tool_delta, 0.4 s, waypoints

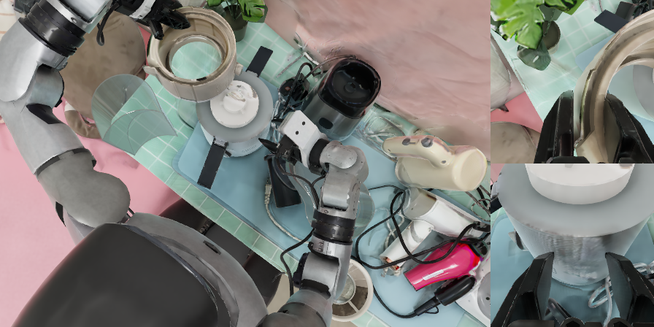R 48 656 186, -71 53 47, 56 1 83, 41. L -107 546 358, 50 84 18, 38 -3 -92, 19. Camera 765, 0 98 19, 100 0 0

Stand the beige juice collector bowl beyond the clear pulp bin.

R500500500500500500499 L461443497507498486481
